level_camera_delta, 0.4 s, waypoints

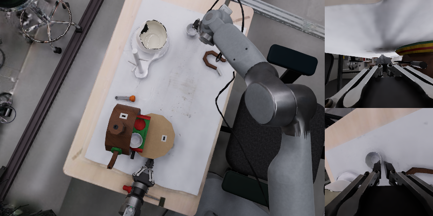R 164 987 470, -5 94 34, 81 24 -53, 13. L -33 1001 -67, 34 47 82, -92 0 38, 0. Camera 1037, 1 99 13, 100 -1 0

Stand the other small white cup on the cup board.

R499518507500500500501 L500500500500500500500
